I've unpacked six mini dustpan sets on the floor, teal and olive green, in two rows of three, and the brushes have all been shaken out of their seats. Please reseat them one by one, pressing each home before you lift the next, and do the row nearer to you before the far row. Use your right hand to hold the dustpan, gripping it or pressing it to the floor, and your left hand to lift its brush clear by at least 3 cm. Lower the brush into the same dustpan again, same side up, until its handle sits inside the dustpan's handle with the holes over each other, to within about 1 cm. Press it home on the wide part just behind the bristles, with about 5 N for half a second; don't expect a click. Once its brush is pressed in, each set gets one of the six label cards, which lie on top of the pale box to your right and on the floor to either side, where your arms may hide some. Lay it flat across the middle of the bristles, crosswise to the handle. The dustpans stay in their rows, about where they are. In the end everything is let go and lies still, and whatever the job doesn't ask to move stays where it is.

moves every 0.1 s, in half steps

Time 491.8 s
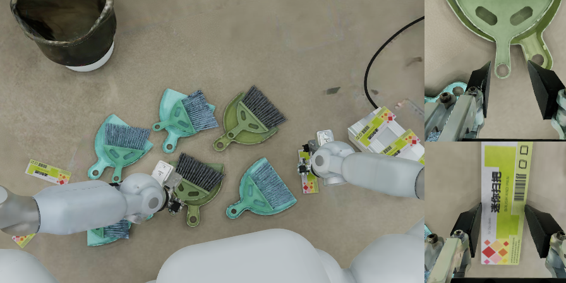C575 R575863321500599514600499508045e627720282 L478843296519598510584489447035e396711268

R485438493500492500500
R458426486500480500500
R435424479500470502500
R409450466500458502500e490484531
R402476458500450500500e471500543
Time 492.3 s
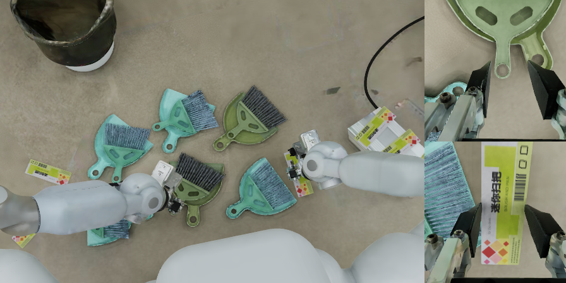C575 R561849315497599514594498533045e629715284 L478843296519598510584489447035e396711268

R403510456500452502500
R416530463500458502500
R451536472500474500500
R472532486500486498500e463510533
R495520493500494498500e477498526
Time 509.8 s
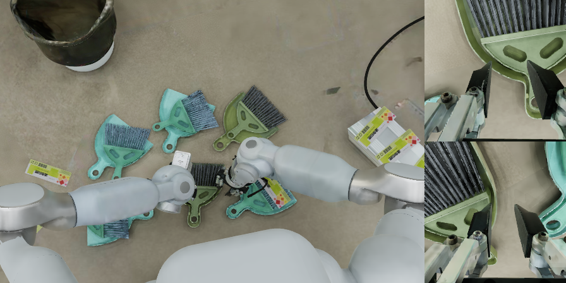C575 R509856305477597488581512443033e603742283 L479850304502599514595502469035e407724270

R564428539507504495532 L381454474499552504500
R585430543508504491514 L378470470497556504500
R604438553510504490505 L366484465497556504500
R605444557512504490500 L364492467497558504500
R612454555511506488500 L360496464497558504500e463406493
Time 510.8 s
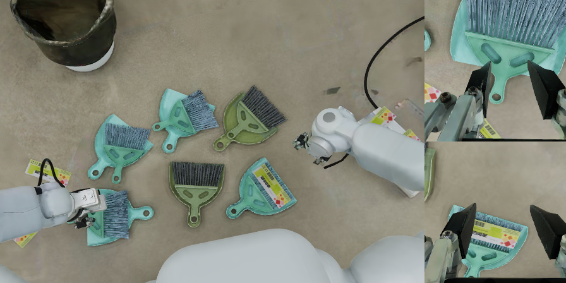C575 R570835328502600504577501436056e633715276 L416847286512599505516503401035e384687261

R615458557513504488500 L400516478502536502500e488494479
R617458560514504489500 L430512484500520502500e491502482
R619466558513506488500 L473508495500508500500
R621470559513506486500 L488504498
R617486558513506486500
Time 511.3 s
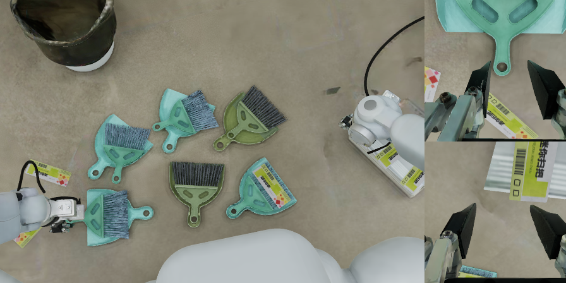C575 R602828341515598514574499433056e641704272 L404849284511599503503503400035e383687259

R614500553513506488500
R582506539510504492500
R559508524505502495500
R520506510
R503502505
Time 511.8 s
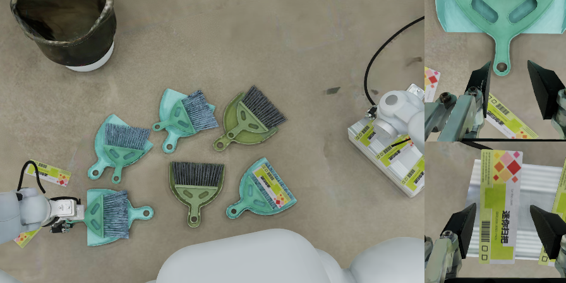C575 R619829348521596519572498431056e642702270 L404849284511599503503503400035e383687259

R491500502
R491500502
R491500502
R491500502
R491500502
R493500503
R496498501
hold
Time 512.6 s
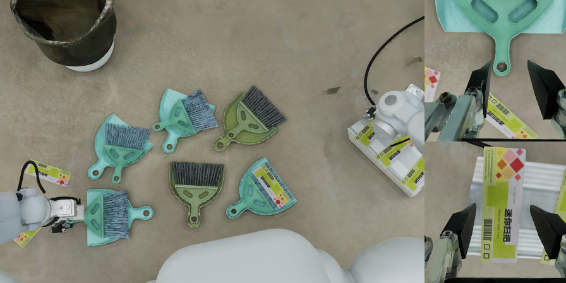C575 R618829348520596519573498431056e641702271 L404849284511599503503503400035e383687259

hold
hold
hold
R500506500
R498512498
R497520495
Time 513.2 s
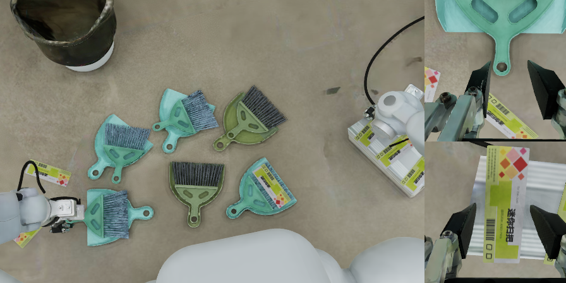C575 R617830348520596520573499431056e641703271 L404849284511599503503503400035e383687259

R496528491
R500522492
R503514495
R504508499500502498495
R501506496500502500495
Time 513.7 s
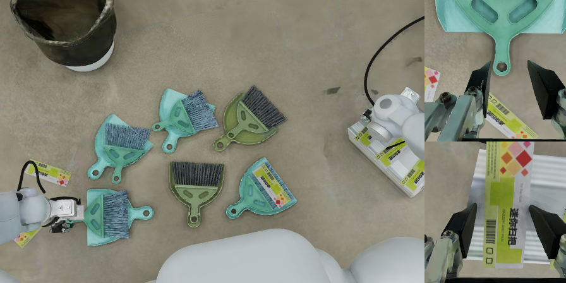C575 R617833348520596520572499431054e640705271 L404849284511599503503503400035e383687259

R501504494498500500492
R503502496498500500492
R503502496498500500492
R502502498500500500492
R500502498500500500492
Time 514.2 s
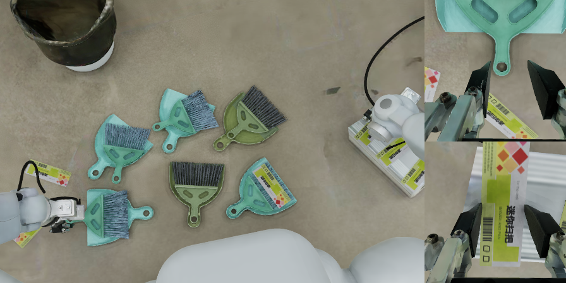C575 R617833348521596520572499431044e640705271 L404849284511599503503503400035e383687259

R499502496500500500492
R499504496500500500495
R499504496498500500495
R497496495498498500506
R495486497
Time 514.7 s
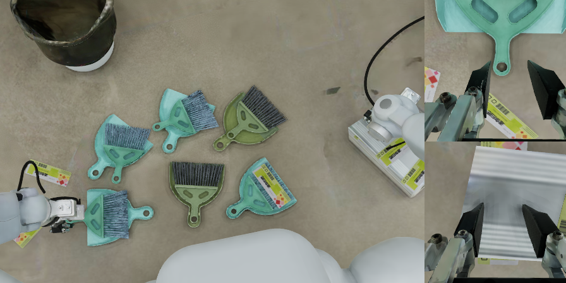C575 R617833347521596519573498431040e640705271 L404849284511599503503503400035e383687259

R469472492496486501506
R500500500500500500500
R500500500500500500506
R504498491
R496494499500498500506
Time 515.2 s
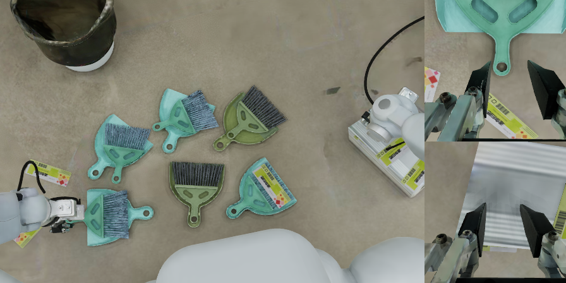C575 R615832346520596518575497434035e641703271 L404849284511599503503503400035e383687259

R502496502
R502498502500500500506
R502494502500500500523
R502488502500500500524
R502480502500500500517
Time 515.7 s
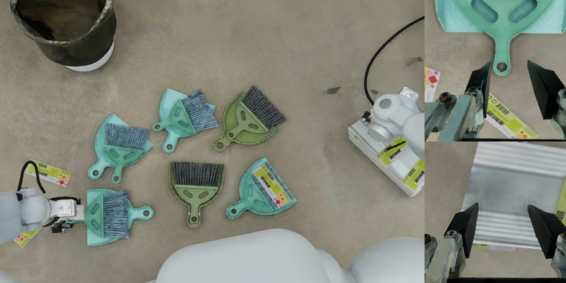C575 R615830346520596518575497434053e641703271 L404849284511599503503503400035e383687259

R500474502500500500505
R499476504
R497482504
R497490504
R499494504
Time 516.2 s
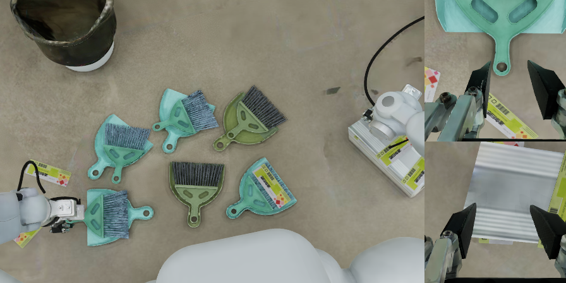C575 R615827345520596518575497434056e642701270 L404849284511599503503503400035e383687259

R499496504
R499496504
R499496504
R500496502
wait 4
R504478503500500500524
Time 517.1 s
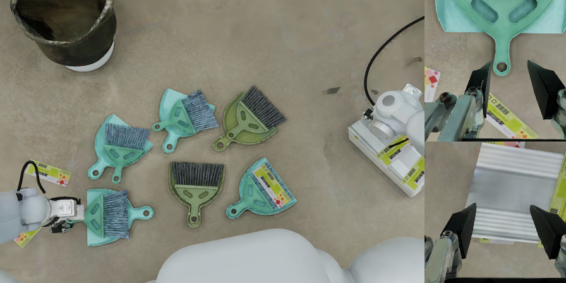C575 R615826346520596518575497434060e642700270 L404849284511599503503503400035e383687259

R505456503500500500524
R507444507502500500516
R503446507
R499470504
R497492504
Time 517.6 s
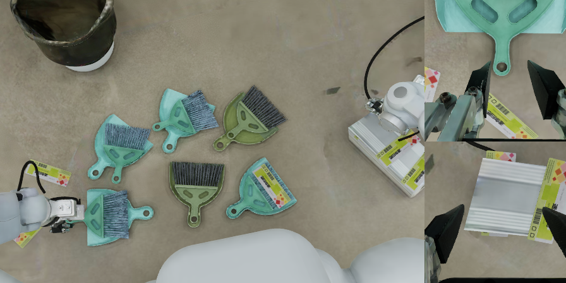C575 R617815347520596519575497434079e645694268 L404849284511599503503503400035e383687259

hold
hold
hold
R505510505500500500479
R512516513500500500479
R529532528500502498485
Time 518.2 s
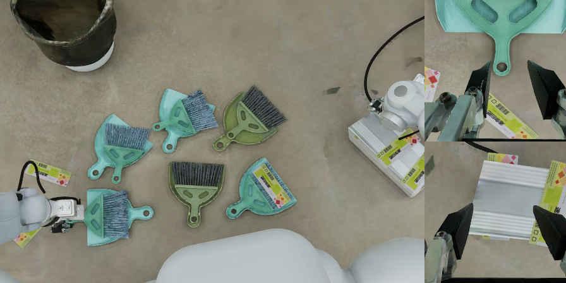C575 R618817349520596519575498434061e644696269 L404849284511599503503503400035e383687259

R541544541502504498500
R548550544
R553548543502506498500
R540536532
R526524522
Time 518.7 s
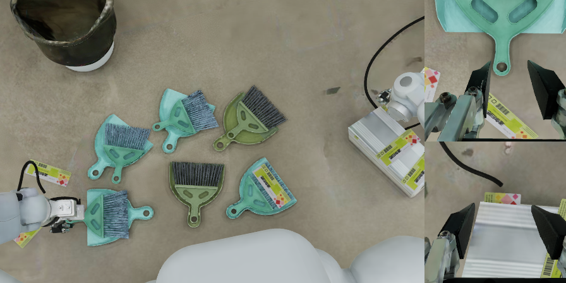C575 R627828359521596520573499431059e640704273 L404849284511599503503503400035e383687259

R514512511
R505504503
hold
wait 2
R502506500
R502510500
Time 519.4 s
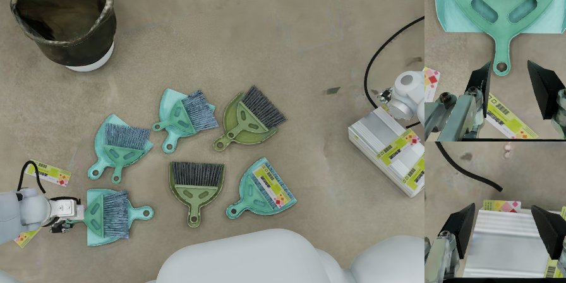C575 R629829360521596520573499431059e639705274 L404849284511599503503503400035e383687259

R502514500
R502516498
R502516498
R503518496
R503518496
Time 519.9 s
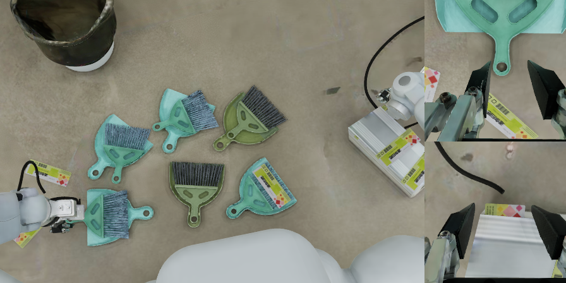C575 R629832361521596520573499431059e638707275 L404849284511599503503503400035e383687259

R503516495
R503514495
R501516494
R501514494
R501512494
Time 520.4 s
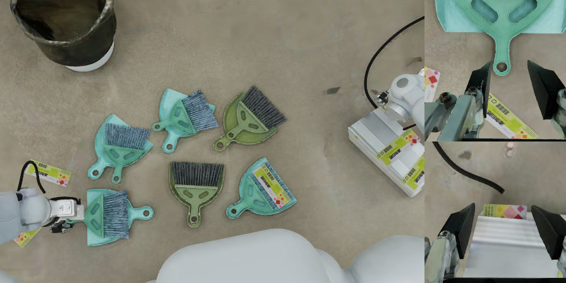C575 R629835361521596520573499431059e637708276 L404849284511599503503503400035e383687259

R503508496
R501506496
R501504496
R501504496
R501504496
R500502498
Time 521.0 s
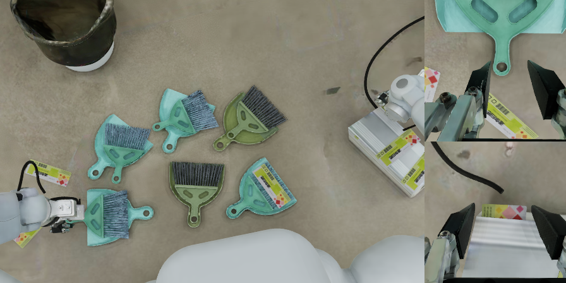C575 R629836360521596520573499431059e637709276 L404849284511599503503503400035e383687259

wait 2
R500504498
R500508498
R500506500498502500495
R502500500500502500495
R499498504500500502492
R500496502500500500492
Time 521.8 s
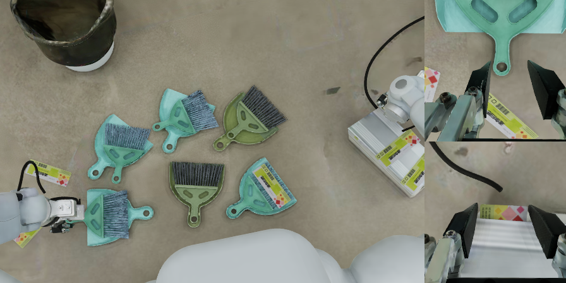C575 R629837360521596519572498431051e636709276 L404849284511599503503503400035e383687259

R502496502502500500492
R497498504502500500492
R502498500500500500492
R500500500498500500492
R500500500500500500495
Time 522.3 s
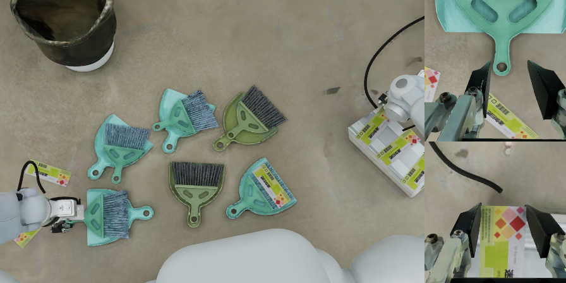C575 R629836360521596519572498431045e636709276 L404849284511599503503503400035e383687259

R500500500500500500495
R500502500500500500506
hold
hold
hold
R498492500
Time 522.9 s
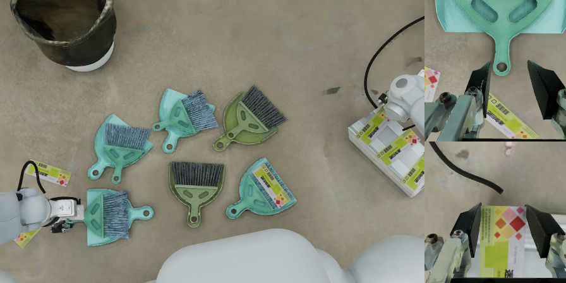C575 R629836360521596519572498431045e636709276 L404849284511599503503503400035e383687259

R498482500
R478466496498490502500
R458454494498482502500
R413458487493466503500
R380468476489454504500
